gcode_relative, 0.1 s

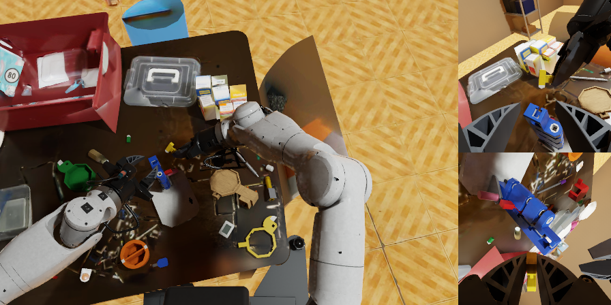R 474 129 218, -10 84 -54, -71 32 63, 9. L 418 200 257, 74 -37 -55, -55 -81 -19, 51. Camera 69 -40 1194, 38 2 -92, 1 -100 -1

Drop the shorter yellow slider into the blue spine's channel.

T1 G91 G1 X0.0 Y0.0 Z0.0 A0.0 B0.0 C0.0 S0.0
T2 G91 G1 X0.0 Y0.0 Z0.0 A0.0 B0.0 C0.0 S50.8
